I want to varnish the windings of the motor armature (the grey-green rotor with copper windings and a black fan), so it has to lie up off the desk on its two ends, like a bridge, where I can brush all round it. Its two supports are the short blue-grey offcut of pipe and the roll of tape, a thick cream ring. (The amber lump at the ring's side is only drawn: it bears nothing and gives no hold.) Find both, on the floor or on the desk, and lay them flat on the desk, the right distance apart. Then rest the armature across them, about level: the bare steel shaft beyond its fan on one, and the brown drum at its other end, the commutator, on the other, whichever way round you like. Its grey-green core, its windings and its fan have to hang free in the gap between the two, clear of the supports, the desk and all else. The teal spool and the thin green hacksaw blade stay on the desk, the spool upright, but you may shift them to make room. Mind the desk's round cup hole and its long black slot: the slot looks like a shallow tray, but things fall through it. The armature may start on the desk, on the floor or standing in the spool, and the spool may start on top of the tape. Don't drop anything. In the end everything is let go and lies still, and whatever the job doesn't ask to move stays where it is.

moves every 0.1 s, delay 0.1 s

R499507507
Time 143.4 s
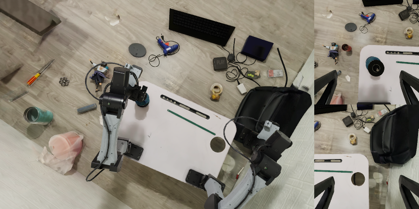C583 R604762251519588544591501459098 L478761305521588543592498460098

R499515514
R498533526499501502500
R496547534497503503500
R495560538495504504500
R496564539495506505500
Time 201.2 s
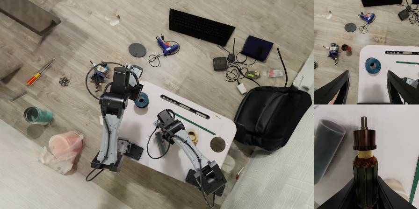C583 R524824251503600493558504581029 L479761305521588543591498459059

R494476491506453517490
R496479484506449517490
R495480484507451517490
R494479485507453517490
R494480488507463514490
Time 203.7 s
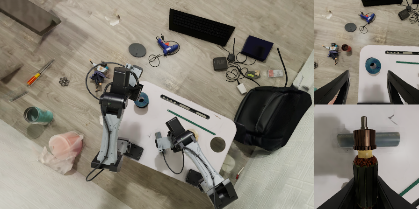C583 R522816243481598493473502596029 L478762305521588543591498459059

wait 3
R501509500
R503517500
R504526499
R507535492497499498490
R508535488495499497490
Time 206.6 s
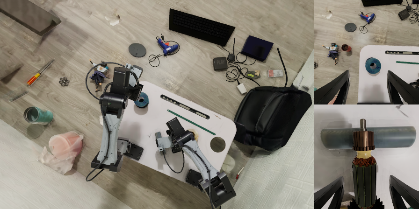C583 R522827243480598493474501596069 L478762305521588543591498459059

R503493500
R504485501
R504478504
R504461509503500501500
R503447514506500503500
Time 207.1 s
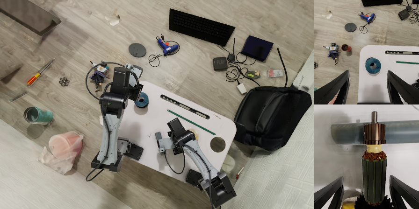C583 R525825240483598488474507596069 L478762305521588543591498459059

R504438516507500504500
R505436515507499504500
R504447514506499503500
R502458512506499503500
R500473508505499502500
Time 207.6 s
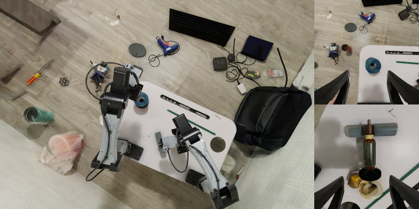C583 R528806243482598490474506597069 L478762305521588543591498459059

R499482506505499502500
R499487505504500502500
R499487505504500502500
R499487504504500502500
R499487504504500502500
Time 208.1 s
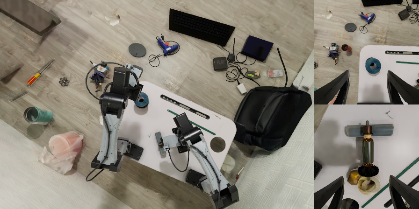C583 R528803244481598491474504596069 L478762305521588543591498459059

R499489504503500501500
R499493503
R500498501
hold
hold
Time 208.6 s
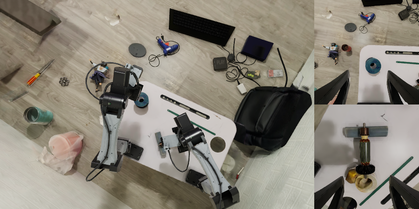C583 R528800245480598494473501596069 L478762305521588543591498459059

hold
hold
hold
hold
hold
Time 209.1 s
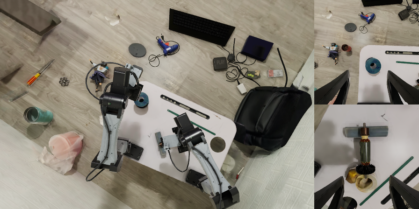C583 R528800245480598493473501596069 L478762305521588543591498459059

hold
hold
hold
hold
hold
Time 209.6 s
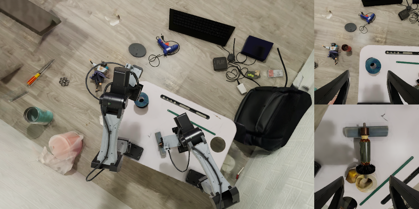C583 R528800245480598493473501596069 L478762305521588543591498459059

done
